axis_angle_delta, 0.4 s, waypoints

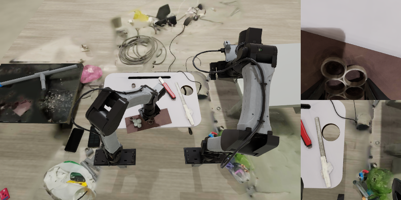R 278 -270 311, 47 0 -88, 2 -100 1, 98. L 211 50 21, -1 0 -100, 48 -87 -1, 42. Camera -158 33 848, 50 1 -86, -2 -100 -2

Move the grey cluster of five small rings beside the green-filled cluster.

right position: 0.0 0.0 0.0
left position: 0.0 -0.2 -0.1; rotation: 0.05 0.08 -1.00 0.7; gripper: 0.0
